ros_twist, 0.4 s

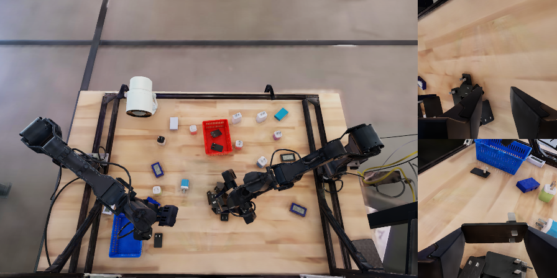R -136 -34 110, -30 82 -49, 88 44 20, 50. L -192 139 132, -17 -61 -77, 14 76 -63, 23. Camera -302 15 1041, 41 -1 -91, 0 -100 1

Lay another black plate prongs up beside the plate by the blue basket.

right_twist: {linear: {x: -0.080, y: 0.132, z: 0.072}, angular: {x: 0.72, y: 0.03, z: 0.12}}
right_gripper: {position: 0.043}
left_twist: {linear: {x: 0.052, y: -0.095, z: 0.084}, angular: {x: -0.96, y: -0.28, z: 0.18}}
left_gripper: {position: 0.022}
